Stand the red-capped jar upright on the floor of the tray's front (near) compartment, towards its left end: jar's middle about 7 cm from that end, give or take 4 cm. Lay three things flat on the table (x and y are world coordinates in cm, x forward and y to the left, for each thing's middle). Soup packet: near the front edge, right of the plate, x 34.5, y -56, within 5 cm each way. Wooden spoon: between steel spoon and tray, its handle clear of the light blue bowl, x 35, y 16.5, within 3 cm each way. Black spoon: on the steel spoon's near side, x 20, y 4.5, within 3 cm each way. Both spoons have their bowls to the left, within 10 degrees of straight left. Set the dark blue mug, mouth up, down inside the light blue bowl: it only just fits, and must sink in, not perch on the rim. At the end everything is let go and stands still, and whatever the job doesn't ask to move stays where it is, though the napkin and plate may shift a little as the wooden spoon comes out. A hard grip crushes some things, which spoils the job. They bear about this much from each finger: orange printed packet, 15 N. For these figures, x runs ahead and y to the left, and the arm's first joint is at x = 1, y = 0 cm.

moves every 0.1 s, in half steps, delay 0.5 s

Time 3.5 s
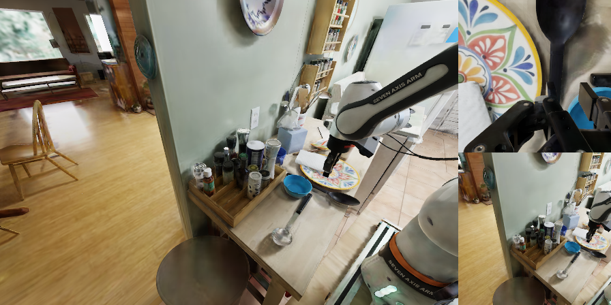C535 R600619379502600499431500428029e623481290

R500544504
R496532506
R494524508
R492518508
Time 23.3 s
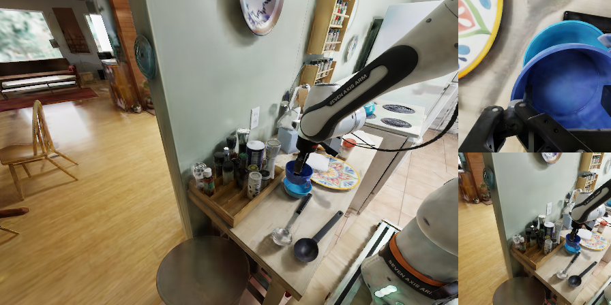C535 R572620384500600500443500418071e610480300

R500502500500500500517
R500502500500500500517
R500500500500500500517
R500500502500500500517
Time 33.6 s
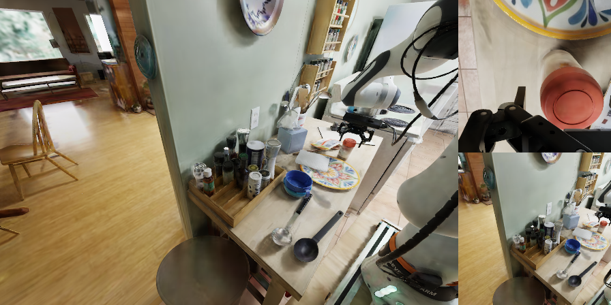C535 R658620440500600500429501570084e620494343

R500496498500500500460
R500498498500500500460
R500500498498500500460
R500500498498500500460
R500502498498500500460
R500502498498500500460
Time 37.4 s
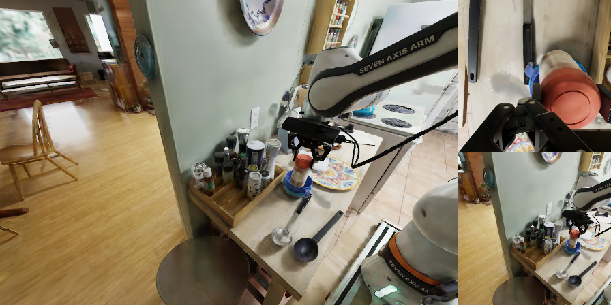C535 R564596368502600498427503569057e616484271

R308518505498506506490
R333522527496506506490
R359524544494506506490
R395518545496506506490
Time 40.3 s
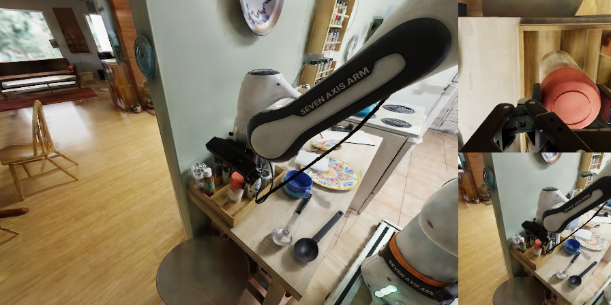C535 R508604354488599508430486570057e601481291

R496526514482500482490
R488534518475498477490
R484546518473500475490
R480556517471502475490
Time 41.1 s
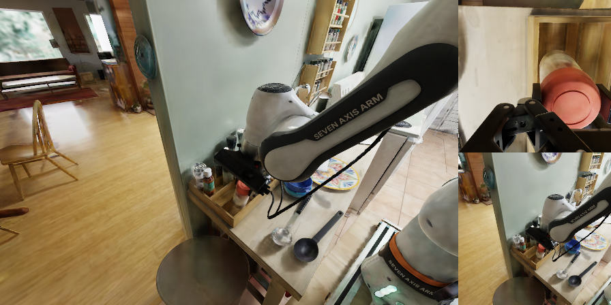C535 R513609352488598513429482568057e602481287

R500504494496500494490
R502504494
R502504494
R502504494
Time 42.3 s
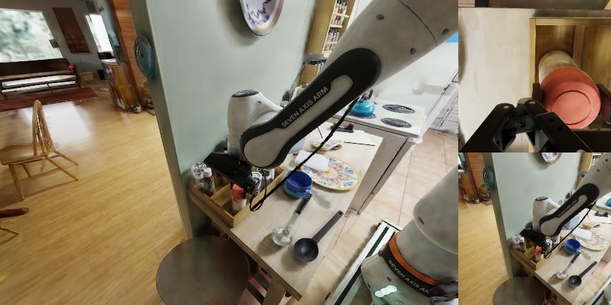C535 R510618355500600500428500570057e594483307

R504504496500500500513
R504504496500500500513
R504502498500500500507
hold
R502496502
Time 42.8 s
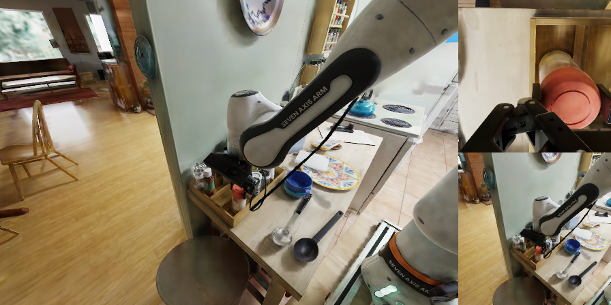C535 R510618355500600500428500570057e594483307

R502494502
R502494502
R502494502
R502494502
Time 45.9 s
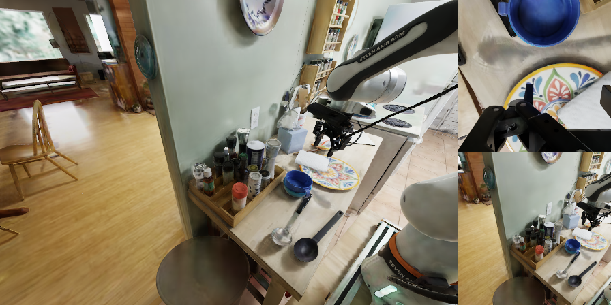C535 R596598394490599499470498595070e611481287

R591572678488496516500
R587570672488496516500
R572562646490494514500
R559554624492494514500
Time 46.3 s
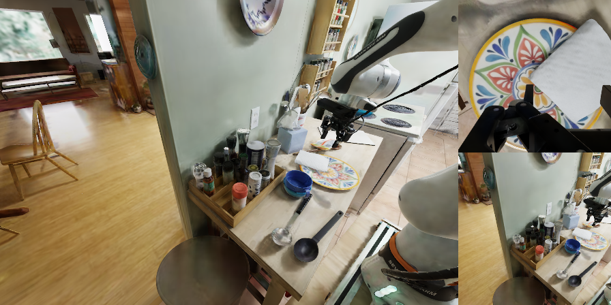C535 R613602416485599498476498597070e613481310

R542542591494494512500
R530534567494496510500
R519524541496496508500
R513520528496496506500
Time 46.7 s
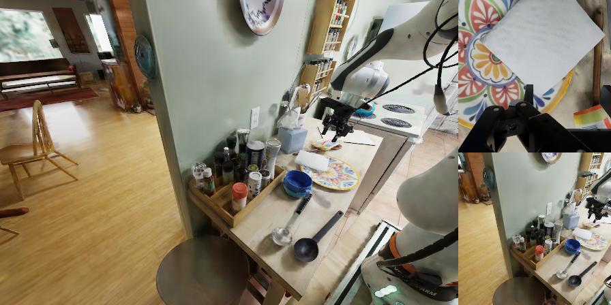C535 R626609438479598496477499597070e617489335

R508516516496496506500
R508516512496496506500
R508518510498496504500
R510520510498496504500
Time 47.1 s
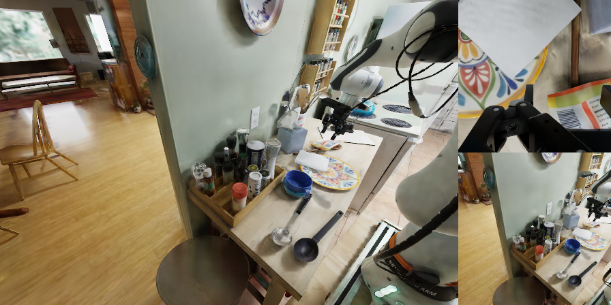C535 R631614450476597494476500597070e620498347

R508518508
R506514506
R502506506
hold
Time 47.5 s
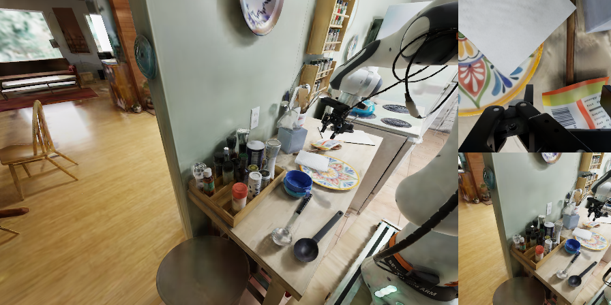C535 R632614452475597494476500597070e620499349

R496496500
R496494498
R496496496
R496498496
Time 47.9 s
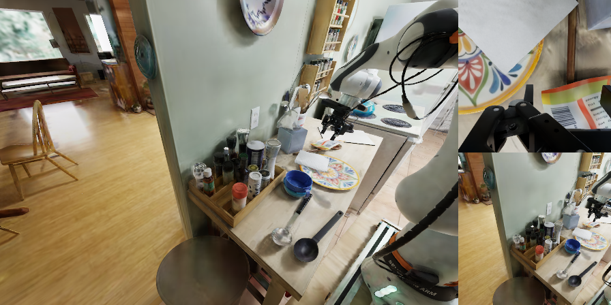C535 R633616453474596492474501597070e621501351

R498498496
R500498496
R500498496
R500498496
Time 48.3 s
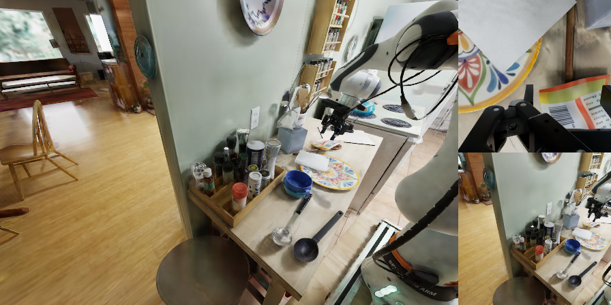C535 R633616453474596492474501597070e622502352

R500498496
R490512500500502498460
R480528507500502498460
R462562515500504496463
R451594525502506492473
R457612525502506492483
R467616519502506492493
R482602514502506494500
R494586510502506496500
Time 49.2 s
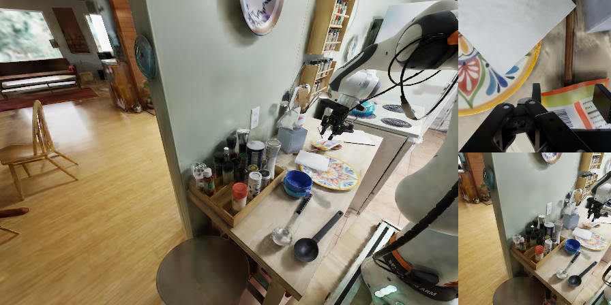C535 R631617453473596492473501596052e621502353

R498562510502504498500
R500544510
R498532510
R498526512
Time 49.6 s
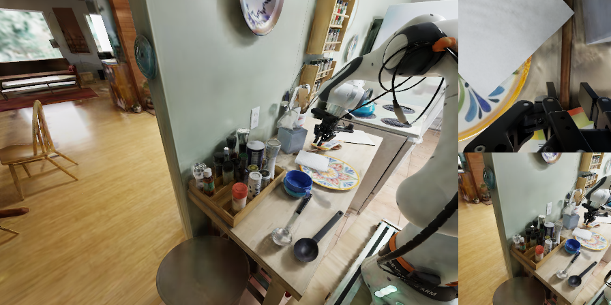C535 R624630455475597492474502597030e619507357

R500522512
R500518512
R502516512
R502516512
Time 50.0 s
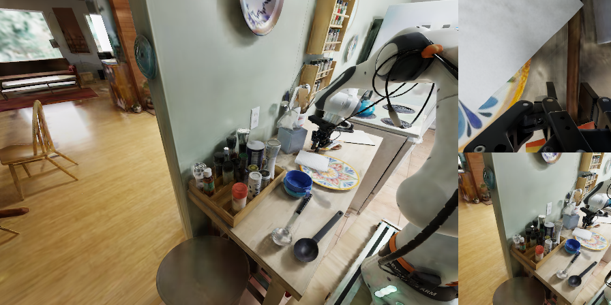C535 R624639455475597491475502597030e619510360

R502516512
R502516512
R500514510
R500510508
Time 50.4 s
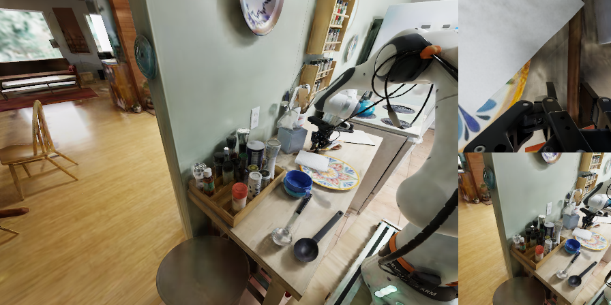C535 R623640455475597491476502597030e619511361

R498504506
R500502504
hold
hold
hold
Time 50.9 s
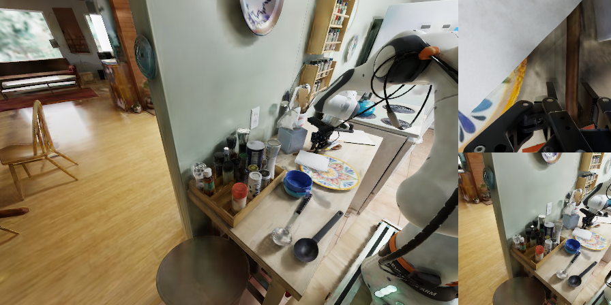C535 R624642456476597493476501597030e619512361

hold
hold
hold
R502502498500500498470
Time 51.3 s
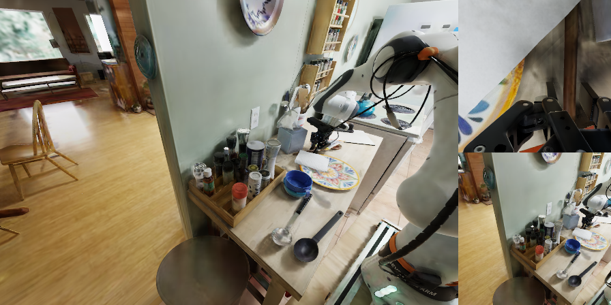C535 R623642456476597493476501597030e619512361

R502502498500500498470
R502502498500500498472
R500502496500500500482
R500502496500500500488
R500502496500500500488
R500502496500500500488
hold
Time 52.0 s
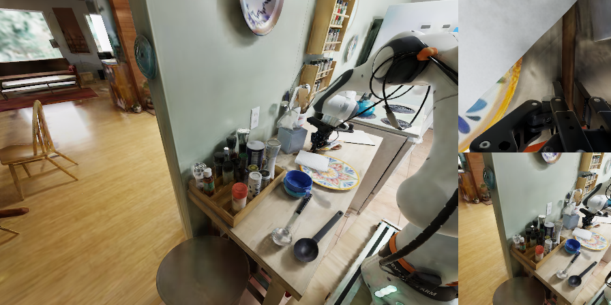C535 R624642457476597493476501597015e619512362

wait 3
R506496492500504500490
R514490488
R529490477500510500490
R543490467500514500490
R555490458500518498490
R559490454498520500490
R561490452498522500490
R500500500500500500490
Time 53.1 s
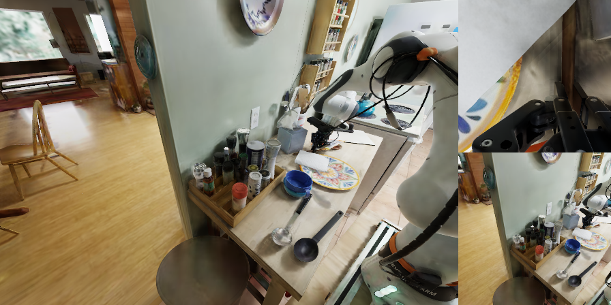C535 R624642457476597494477501597012e619512361

R500500500500500500490
R478500511
R478500511
R480500509
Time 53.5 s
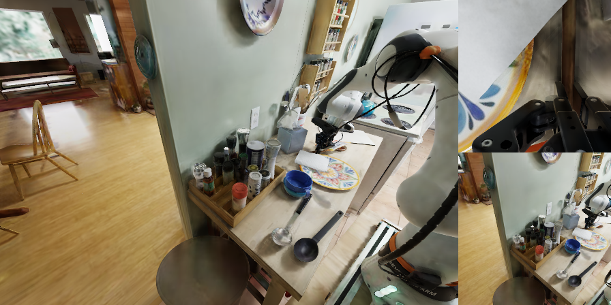C535 R629642454476597495482500598012e620511360

R486500508
R492500508
R494500506
R494500506
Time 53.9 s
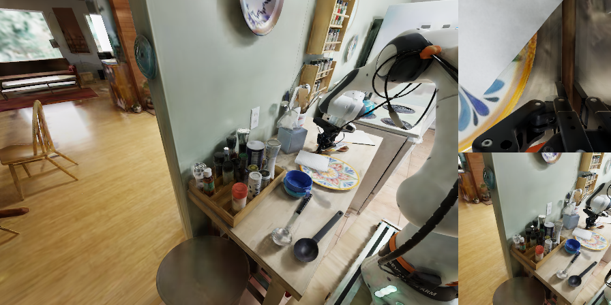C535 R630642454476597496483500599012e620510360

R494500506
R494492506500500498490
R496484506498500494490
R514482496498506494490
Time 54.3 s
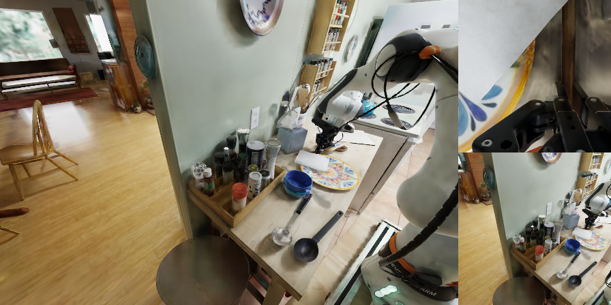C535 R629642454476597496483500598012e619510360

R532482485498512494490
R549482477500518496490
R561482468500520496490
R569482464500524498490
R573482460500526498490
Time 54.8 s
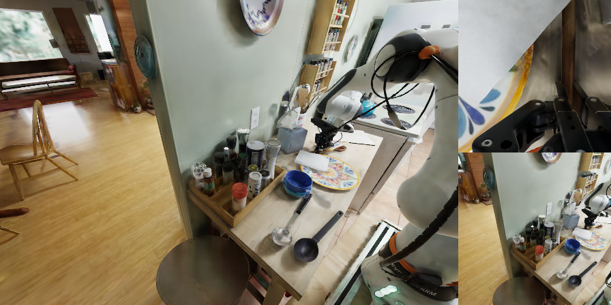C535 R628642454476597496482500598012e619510360

R577482466500526500490
R577484470500526500490
R500500500500500500490
R500500500500500500490
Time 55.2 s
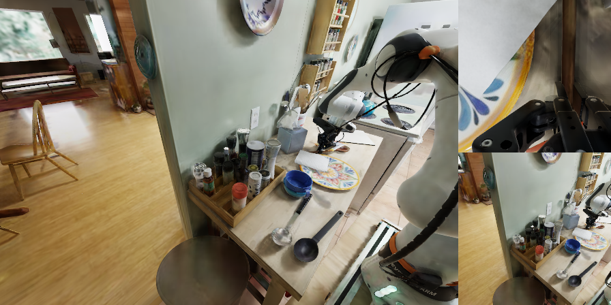C535 R632642454478597497488501599012e619510360

R492500502
R494500500
hold
hold
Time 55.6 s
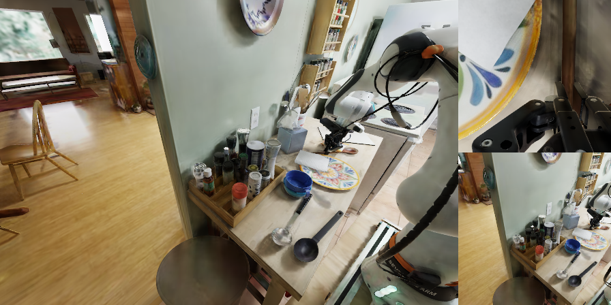C535 R640642452478598498496501600012e621509359

hold
R502494498500500496490
R502490498500500492490
R504484498500500488490
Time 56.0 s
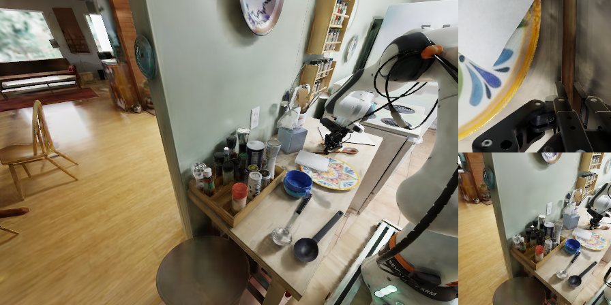C535 R640642452478598498495501600012e621509359

R506480496500500486490
R510474494500502484490
R512470492500504484490
R512472490500504488490
R512472488500504492490
R514472486500504494490
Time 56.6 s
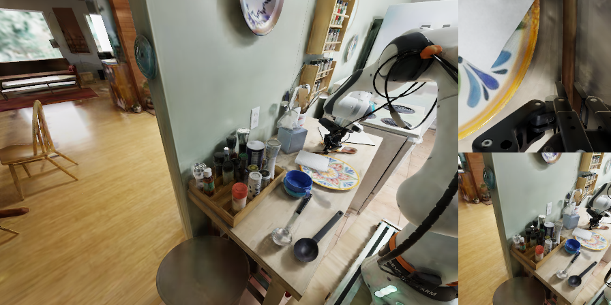C535 R639642453480598498494500600012e620509359

R514474486500504496490
R514474486500504496490
R514474486500504496490
R510474486
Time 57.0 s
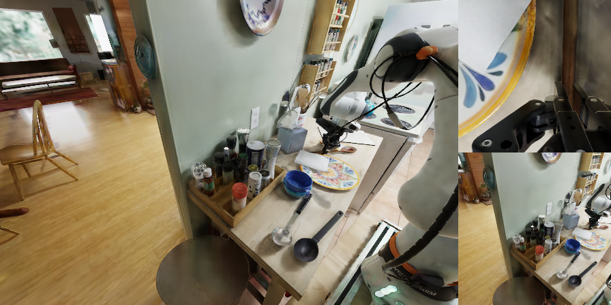C535 R639641454486599498493501600012e618509360

R504478490
R498486492
R496496496
hold
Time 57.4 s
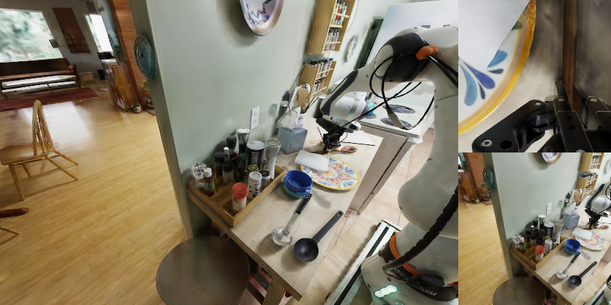C535 R640641453487599498493501600012e618509359

R500506500
R502506502
R502504504
R502504506
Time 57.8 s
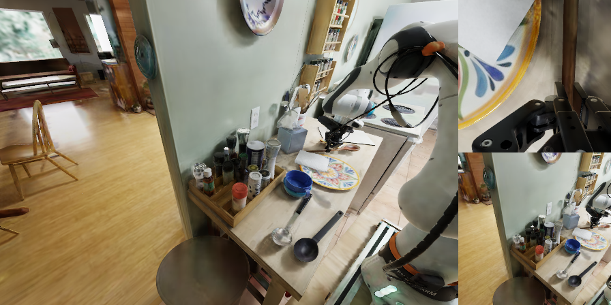C535 R641637452488599498495501600012e618507357

R502504506
R502502506
R502504506
R502504506
R512502500500508500490
R522500493500518500490
R532496487500526502490
R533494481502532502490
R531492477502534504490
R527486473502534506490
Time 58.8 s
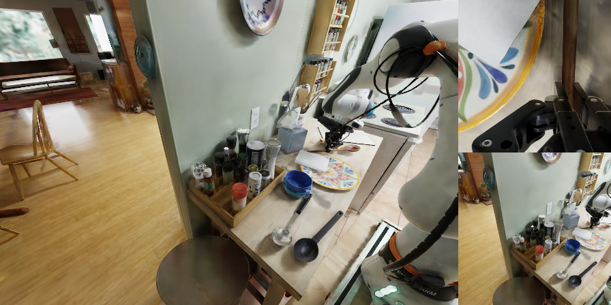C535 R640638451488599498495501600012e617506357

R515464476502524510490
R505440478502514514490
R497404478504498518490
R491376472503486522490
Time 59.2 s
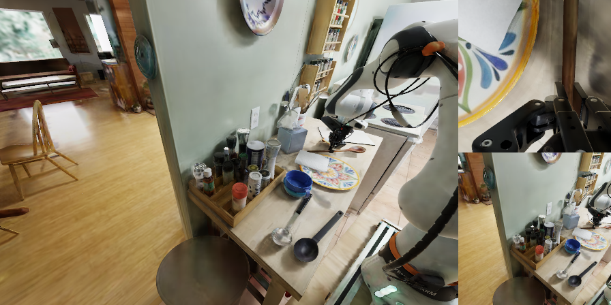C535 R646638450489599499507501600012e618506357

R489370468503480522490
R489376468503478522490
R487406474500480518490
R487436478500484516490
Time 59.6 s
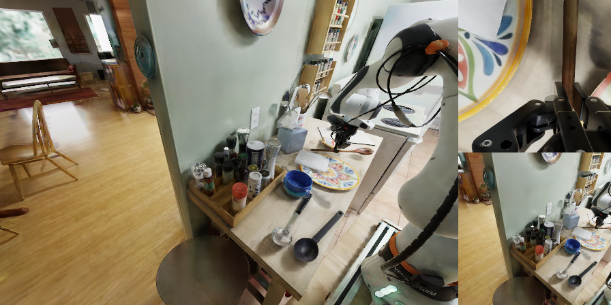C535 R651635449489599501517501599012e619504355

R488466486498488512490
R488482490498492510490
R488490494498494508490
R488490496500494508490
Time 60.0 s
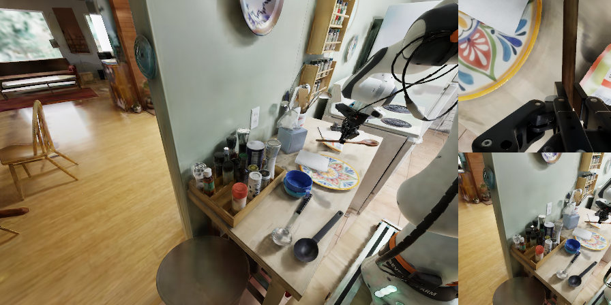C535 R652618446482598502510500599012e621498347

R490490498500494508490
R490490498500494508490
R490490500500496506490
R492492502
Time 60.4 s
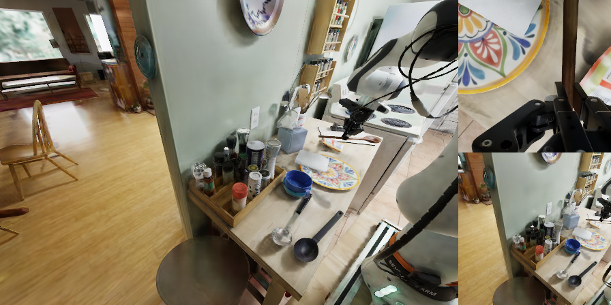C535 R652613445479598501506501600012e622496344

R492494502
R494496500
hold
hold
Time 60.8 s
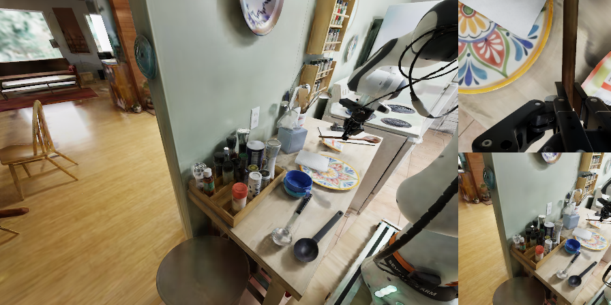C535 R651613444478597500504501600012e622496344

hold
hold
hold
hold
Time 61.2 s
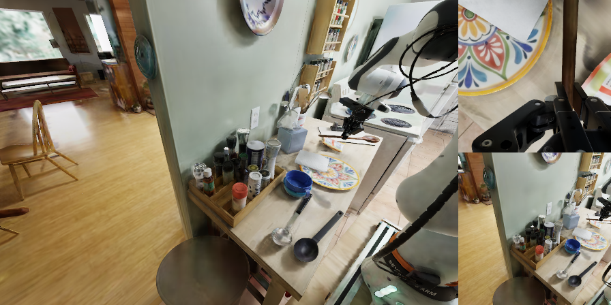C535 R650612444476597500503501600012e622496344

hold
R496502490500490500490
R492500484500480500490
R485498468500456500490
R479496453500436500490
R474496437500414498490
R470494427500402496490
R468494421500394496490
R468492419500390496490
